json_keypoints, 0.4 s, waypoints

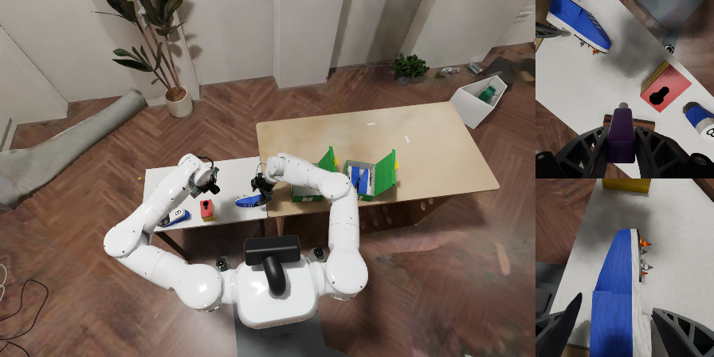R 461 53 57, -12 47 -88, 97 23 -1, 65. L 458 241 211, 22 0 -98, -69 71 -15, 20. Camera -127 11 1316, 48 -2 -88, -8 -100 -2
{"right": {"points": [475.2, -2.9, 162.1, 419.3, 43.1, 57.3, 502.3, 62.8, 56.4]}, "left": {"points": [432.0, 240.6, 328.4, 444.3, 255.4, 208.2, 471.7, 226.9, 214.2]}}

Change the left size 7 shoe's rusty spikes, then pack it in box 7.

{"right": {"points": [471.0, 8.0, 137.6, 435.6, 59.6, 32.8, 478.5, 69.9, 32.7]}, "left": {"points": [431.6, 240.6, 328.1, 450.9, 248.1, 209.5, 464.6, 233.9, 212.5]}}
